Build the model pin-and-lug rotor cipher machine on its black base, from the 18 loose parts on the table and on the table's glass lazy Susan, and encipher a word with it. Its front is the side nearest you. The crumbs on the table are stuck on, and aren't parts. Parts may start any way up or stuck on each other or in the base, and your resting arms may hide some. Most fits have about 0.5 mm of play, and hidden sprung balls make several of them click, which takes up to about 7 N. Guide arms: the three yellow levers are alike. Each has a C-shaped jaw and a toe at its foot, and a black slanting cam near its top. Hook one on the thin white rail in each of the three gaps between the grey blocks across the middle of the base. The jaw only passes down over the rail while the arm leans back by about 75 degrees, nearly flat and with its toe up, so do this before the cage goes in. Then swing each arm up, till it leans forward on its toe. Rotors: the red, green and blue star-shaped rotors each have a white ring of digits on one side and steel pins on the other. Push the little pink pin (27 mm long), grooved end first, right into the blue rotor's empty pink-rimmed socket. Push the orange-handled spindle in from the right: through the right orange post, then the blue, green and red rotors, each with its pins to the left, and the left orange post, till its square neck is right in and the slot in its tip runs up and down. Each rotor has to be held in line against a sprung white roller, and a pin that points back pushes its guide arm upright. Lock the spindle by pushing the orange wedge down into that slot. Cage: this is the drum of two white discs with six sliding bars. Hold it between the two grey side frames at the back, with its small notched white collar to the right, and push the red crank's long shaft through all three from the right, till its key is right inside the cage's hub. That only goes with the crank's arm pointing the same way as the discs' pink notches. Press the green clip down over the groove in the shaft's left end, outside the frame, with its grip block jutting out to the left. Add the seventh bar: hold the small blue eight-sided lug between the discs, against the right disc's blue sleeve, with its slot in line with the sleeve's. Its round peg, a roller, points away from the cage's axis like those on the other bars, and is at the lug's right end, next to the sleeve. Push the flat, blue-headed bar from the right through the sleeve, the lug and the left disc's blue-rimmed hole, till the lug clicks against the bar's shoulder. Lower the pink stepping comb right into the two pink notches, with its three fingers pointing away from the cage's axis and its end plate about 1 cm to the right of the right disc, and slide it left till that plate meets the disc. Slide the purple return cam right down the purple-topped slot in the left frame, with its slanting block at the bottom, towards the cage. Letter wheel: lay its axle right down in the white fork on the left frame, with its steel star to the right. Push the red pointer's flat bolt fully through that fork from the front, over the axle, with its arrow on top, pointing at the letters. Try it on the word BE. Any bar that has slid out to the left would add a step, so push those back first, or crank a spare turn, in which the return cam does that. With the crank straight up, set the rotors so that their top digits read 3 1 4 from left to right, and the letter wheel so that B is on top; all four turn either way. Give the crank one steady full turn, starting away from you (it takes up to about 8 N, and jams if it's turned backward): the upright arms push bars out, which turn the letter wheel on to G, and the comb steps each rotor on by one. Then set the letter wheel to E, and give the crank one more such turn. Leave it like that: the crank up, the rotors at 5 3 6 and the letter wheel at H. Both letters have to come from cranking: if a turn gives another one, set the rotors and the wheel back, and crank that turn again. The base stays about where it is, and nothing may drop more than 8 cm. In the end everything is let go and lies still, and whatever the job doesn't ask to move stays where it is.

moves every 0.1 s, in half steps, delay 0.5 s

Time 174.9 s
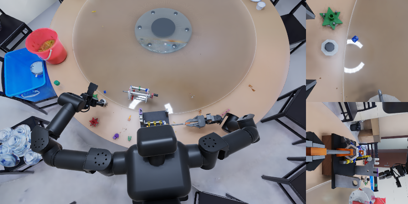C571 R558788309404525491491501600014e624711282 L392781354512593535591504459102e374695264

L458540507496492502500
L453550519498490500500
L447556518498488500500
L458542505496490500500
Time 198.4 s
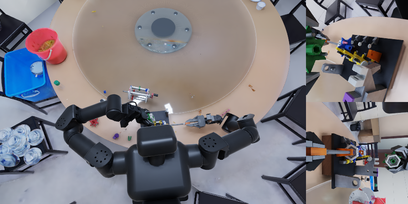C571 R558788309404525491491501600014e624711282 L497757310561579499471524593083e391707293

L513532480508512514490
L510524484508508512490e535488527
L508520488506506510490e527486521
L504520494504506508490
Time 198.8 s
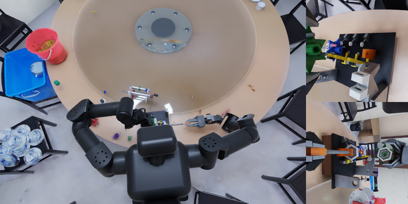C571 R558788309404525491491501600014e624711282 L502764305549587502481509598083e402709302

L502516494502504504490
L502514496502502504490
L502514494502502504490
L502514494502504504490
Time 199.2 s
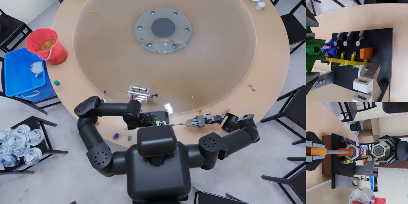C571 R558788309404525491491501600014e624711282 L504770302542591505487500599083e409709307

L502514494e512490510
L502510496500502502490e508488508
L498504498
hold
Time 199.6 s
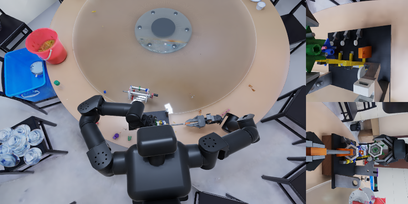C571 R558788309404525491491501600014e624711282 L505773302539592507489497599083e412709309

hold
hold
L500518500
L500532504
